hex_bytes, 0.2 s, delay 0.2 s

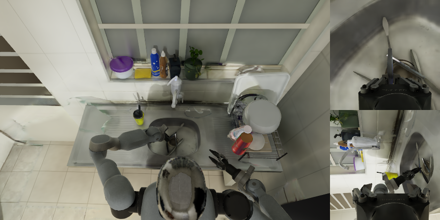R 248 1094 397, -68 17 71, 12 99 -12, 85. L 12 1367 627, 38 87 32, 64 0 -77, 13. Camera 1287, -2 84 54, 100 2 0

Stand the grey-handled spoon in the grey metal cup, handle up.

8008008008008008002788A68095947F980588EFFF
